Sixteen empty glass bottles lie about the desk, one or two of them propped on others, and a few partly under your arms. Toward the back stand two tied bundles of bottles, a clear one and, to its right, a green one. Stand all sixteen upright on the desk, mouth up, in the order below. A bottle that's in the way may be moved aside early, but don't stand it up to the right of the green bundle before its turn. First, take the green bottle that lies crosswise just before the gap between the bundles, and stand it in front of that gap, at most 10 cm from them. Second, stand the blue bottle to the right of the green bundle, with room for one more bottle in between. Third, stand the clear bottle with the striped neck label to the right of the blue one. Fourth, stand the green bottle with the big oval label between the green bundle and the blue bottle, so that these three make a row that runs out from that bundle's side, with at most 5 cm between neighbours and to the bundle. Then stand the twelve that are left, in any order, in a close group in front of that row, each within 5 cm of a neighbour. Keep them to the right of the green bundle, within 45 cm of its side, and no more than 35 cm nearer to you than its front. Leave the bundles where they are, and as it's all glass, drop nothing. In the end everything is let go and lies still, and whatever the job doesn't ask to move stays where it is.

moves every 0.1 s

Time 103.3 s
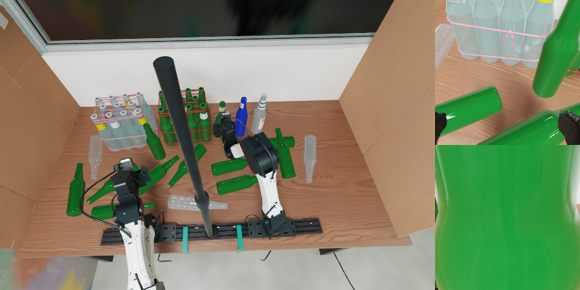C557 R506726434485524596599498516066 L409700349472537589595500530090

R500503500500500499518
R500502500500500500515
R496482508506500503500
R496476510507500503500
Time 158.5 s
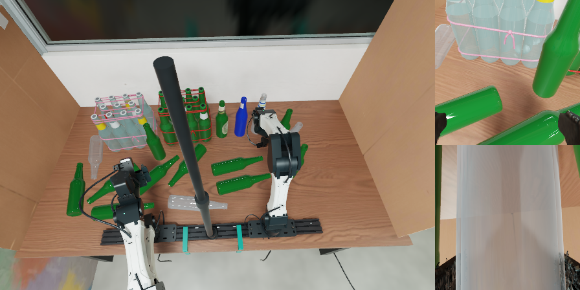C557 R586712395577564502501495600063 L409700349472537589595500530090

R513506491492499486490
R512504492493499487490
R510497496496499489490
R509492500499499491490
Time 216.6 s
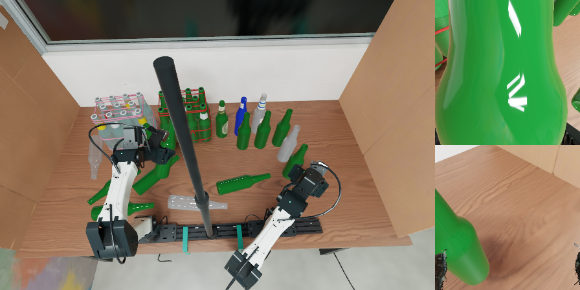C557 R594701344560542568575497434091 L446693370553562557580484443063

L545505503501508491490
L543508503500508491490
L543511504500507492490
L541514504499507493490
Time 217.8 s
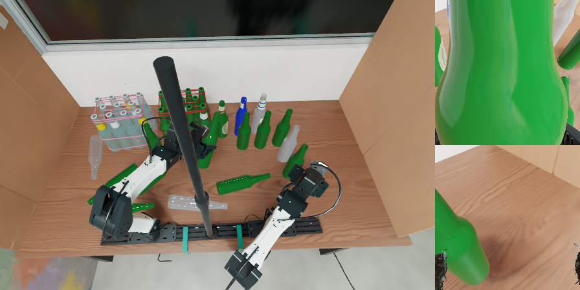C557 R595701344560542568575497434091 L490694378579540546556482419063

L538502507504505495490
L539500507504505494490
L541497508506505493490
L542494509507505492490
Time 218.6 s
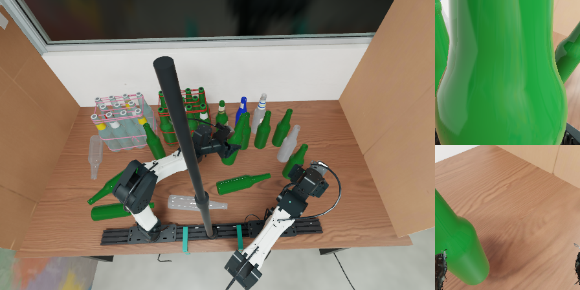C557 R595701344560542568575497434091 L517697382589527537542486410063

L542497507507505492490
L541498507507504492490
L542499507507504491490
L542500507507504491490
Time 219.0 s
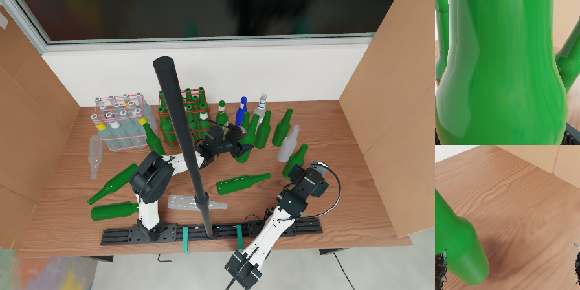C557 R595701344560542568575497434091 L533699384594515532533490406063

L541501507507504492490
L540503507507504491490
L540503507508504490490
L539505507508504491490
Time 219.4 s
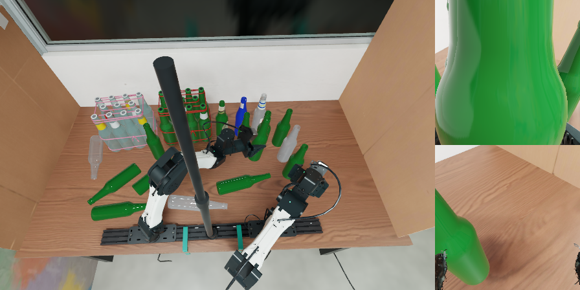C557 R595701344560542568575497434091 L547703387596505527527495404063

L537512507507505491490
L535515507507505491490
L532518507507505491490
L521524505505504494490
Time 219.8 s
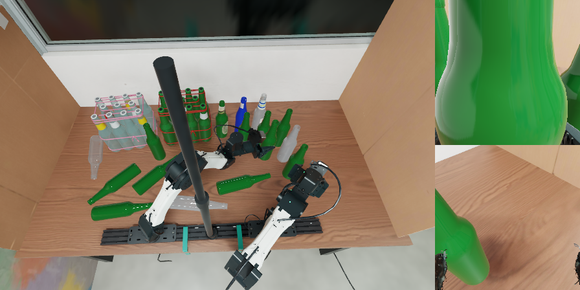C557 R595701344560542568575497434091 L559710390597496522522500402063

L511524502503502496490
L504521501502501497490
L503515501502501497490
L502510501502501497490
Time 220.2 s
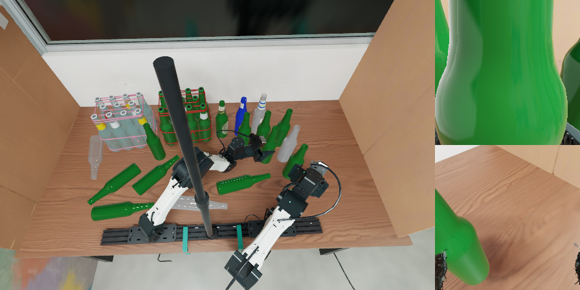C557 R595701344560542568575497434091 L561720391598495521521500402063

L501507500502501497490
L500505500
L499504500501500498490
L499504500
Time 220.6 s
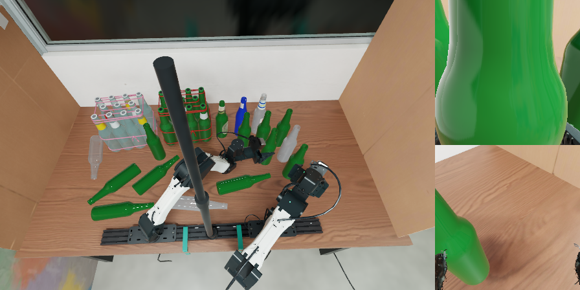C557 R595701344560542568575497434091 L561723391598495520520500402063

L499505500
L498508500
L498509500
L498509500
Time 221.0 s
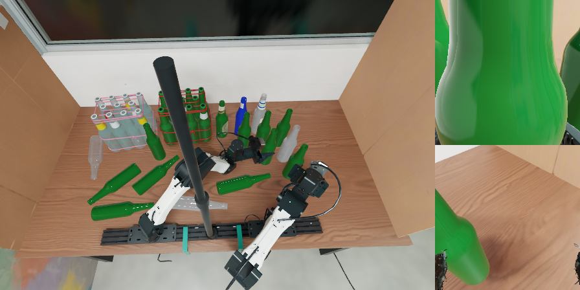C557 R595701344560542568575497434091 L561722390598494520520501402063

L498509500
L498509500
L498509500
L498509500
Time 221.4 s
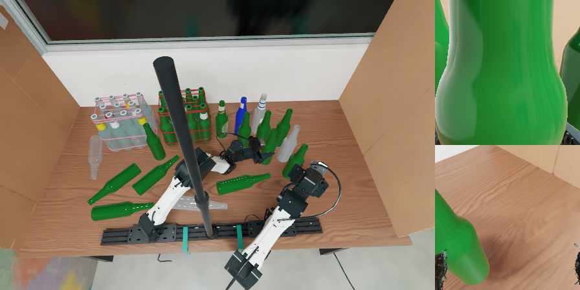C557 R595701344560542568575497434091 L561722390598492520520502402063

L499509499
L499509499
L499508500
L499508500
L499508500
L499508499
L499508499
L499507500
L499507500
L499507500
L499507499
L499507499
L499507500
L499506500
L499506499
L499506499
L499506500
L499506500
L499506500
L499506499
L499505499
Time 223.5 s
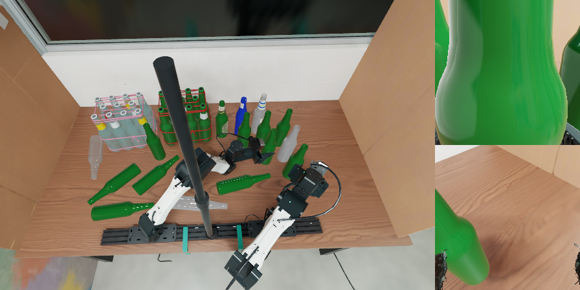C557 R595701344560542568575497434091 L561722390598491520520502402063

L499505500
L499505500
L500505499
L500505499
L499505500499500502529
L499505500499500502529
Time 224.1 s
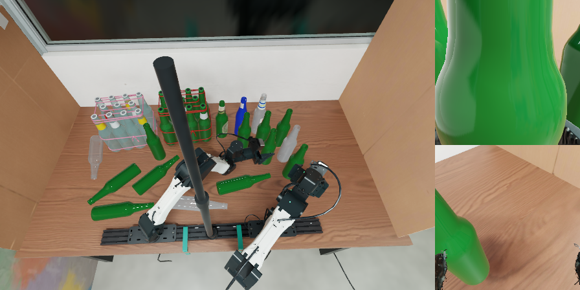C557 R595701344560542568575497434091 L561723390598492520520502402067

L500502500500500501523
L504475502504500495500
L505459504506500493500
L505459504506500493500
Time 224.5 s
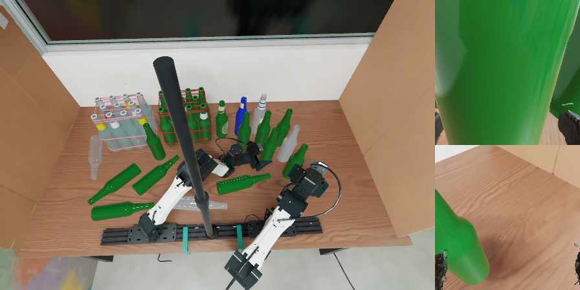C557 R595701344560542568575497434091 L559735389598501520520497402090

R500488500 L501449506507500491500
R501477500 L496440507508499490500
R501462501 L484444504506499492500
R502451503503500498500 L472458502503499496500
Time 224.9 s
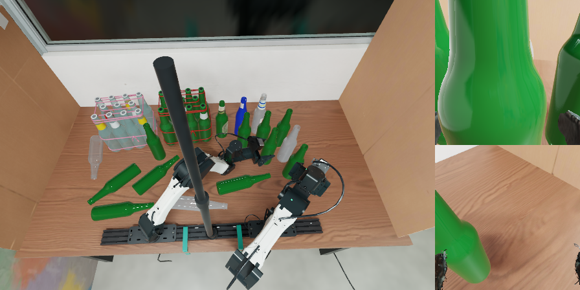C557 R594696343560544567575497434091 L558719389598491520521503402090

R502449503503500497500 L461475500
R502451502503500498500 L457484498
R502451502 L459487490498500504500
R502451502 L462486482498501507500
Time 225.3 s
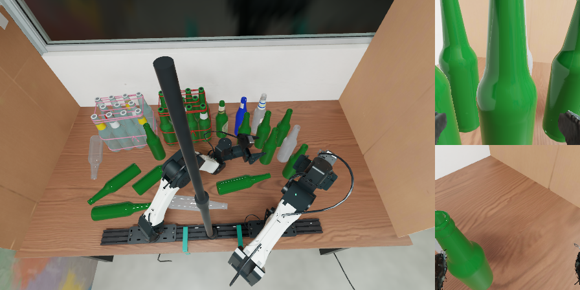C557 R595682344561542568575497434091 L546713387597493522523502403090

R502451502502500498500 L472487474497501513500
R502452502502500498500 L480491470497502518500
R502452502502500498500 L488490474499501519500
R502452502503500498500 L493488480502500518500
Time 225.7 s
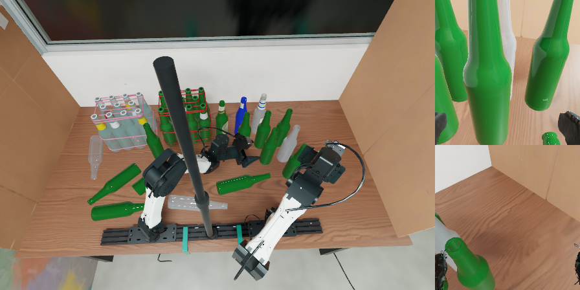C557 R595668344561541568575497434091 L539709379597515520521498402090

R501452502503500498500 L495492483502499519500
R501452502503500498500 L496494487502497519500
R501466502 L497490490503497519500
R501480502 L497488491503497519500
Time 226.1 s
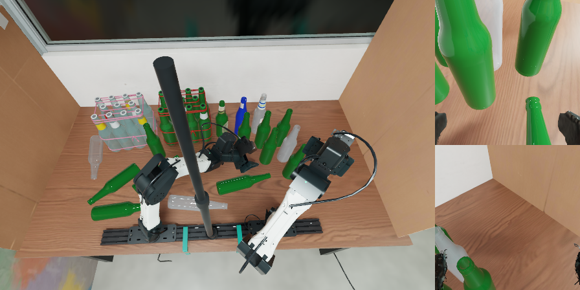C557 R596657345562538569575497434091 L536711373590539519522498402090

R500492500 L497491492502497520500
R500492500 L497494493502497520500
R500492500 L497503494501497520500
R500492500 L497510495500497521500
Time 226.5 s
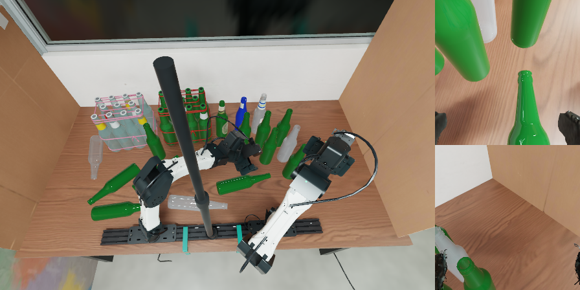C557 R596656345562538569575497434091 L534710367577561518523500403090

R500494500 L496513493499497523500
R500497500 L496516492499497524500
R499498501 L494517491499497525500
L493515491499497525500
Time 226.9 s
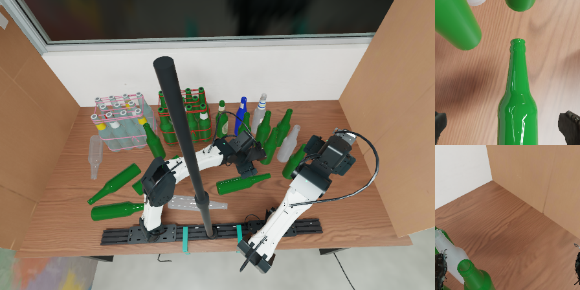C557 R596654345562537569575497434091 L531710361555582515524502403090

L493514492499497525500
L493515491499497525500
L492516492500497524500
L492517493500496521500
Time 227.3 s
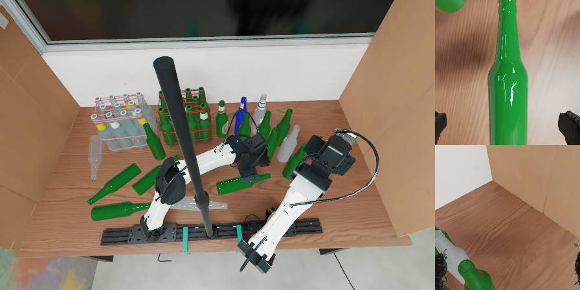C557 R596654345562537569575497434091 L529710355531594511522505402090

L493517496500496517500
L495514500500496511500
L495514500500496510500
L494513498499496511500
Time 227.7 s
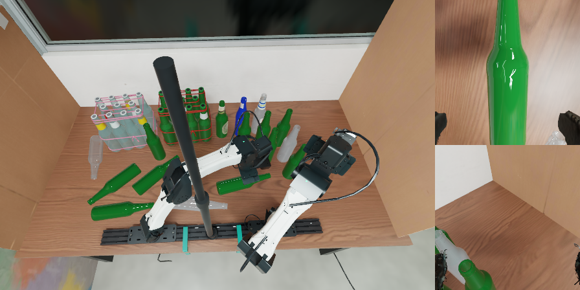C557 R596654345562537569575497434091 L527711354520597512522507403090

L495515495499497512500
L495516495499497512500
L494516495499497512500
L495515497499497510500
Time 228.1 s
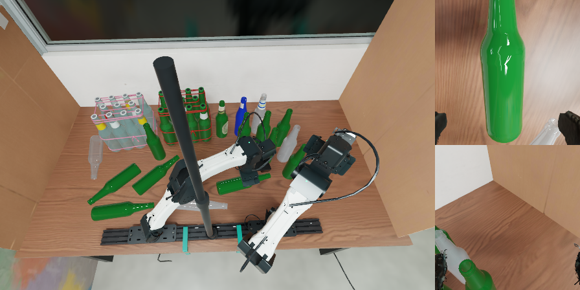C557 R596654345562537569575497434091 L526711352510599510522508403090

L498513499500497507500
L499512501500497505500
L498512501500498505500
L498512500499498505500
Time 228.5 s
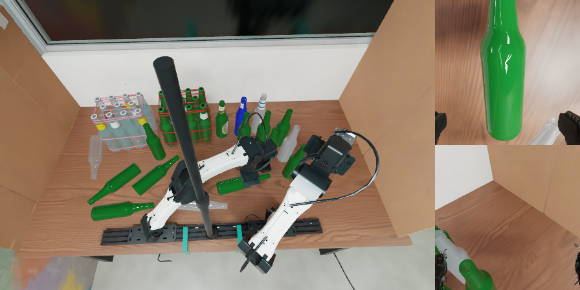C557 R596654345562537569575497434091 L526712352508599511522509403090

L497513500499498505500
L499511500499498503500
L499506500
L499502500
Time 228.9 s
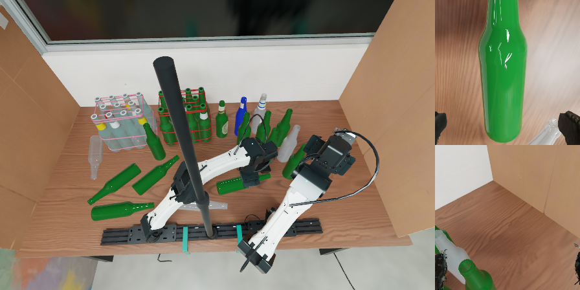C557 R596654345562537569575497434091 L526714352505599510524509403090

L499502499
L499502499
hold
hold
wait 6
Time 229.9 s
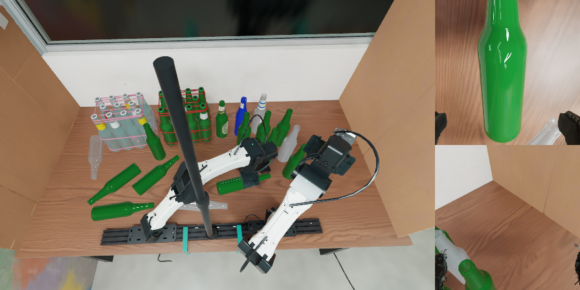C557 R596654345562537569575497434091 L525714352504599510524509403090

hold
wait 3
L496511503
L492523506500499501500
L491529509
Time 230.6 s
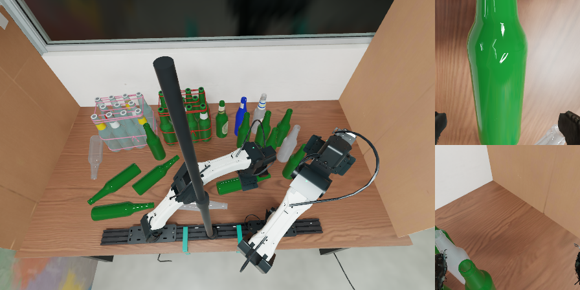C557 R596654345562537569575497434091 L524721351501600508524508403090

L494525511501498498500
L495524512502498498500
L494522512
L496519511501499499500
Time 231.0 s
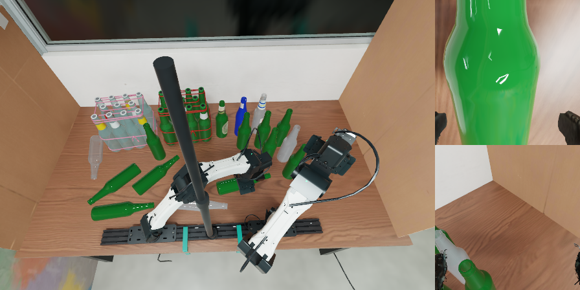C557 R596654345562537569575497434091 L523735352500600508525508403090

L496516510
L498514510
L496516509
L496515508
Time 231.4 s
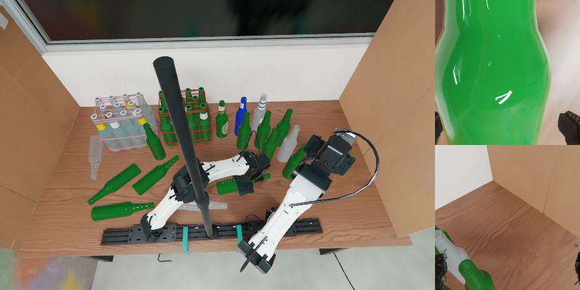C557 R596654345562537569575497434091 L522740353501600509525508404090

L496513508500500501500
L497509508
L501505508
L505503508501501498500
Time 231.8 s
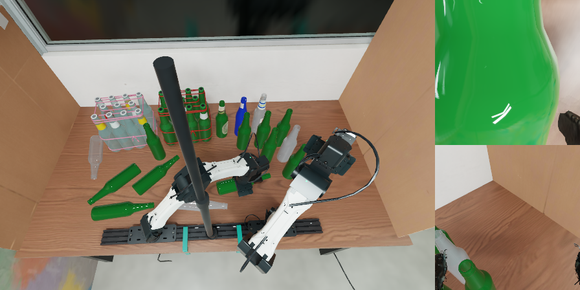C557 R596654345562537569575497434091 L522742353500600508525508403090

L508501507502501496500
L511499507503502495500
L507498505502501497500
L504498504
